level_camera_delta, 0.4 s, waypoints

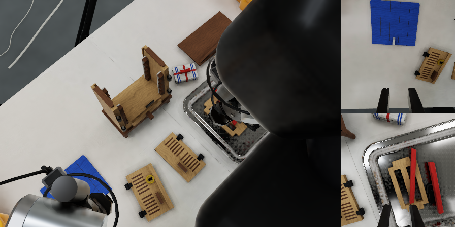R 147 785 296, -7 98 20, 89 -3 46, 23. L -174 697 25, -19 96 21, 70 -2 71, 24. Camera 884, 0 94 34, 100 0 0

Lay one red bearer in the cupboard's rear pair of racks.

R538549490501499501499
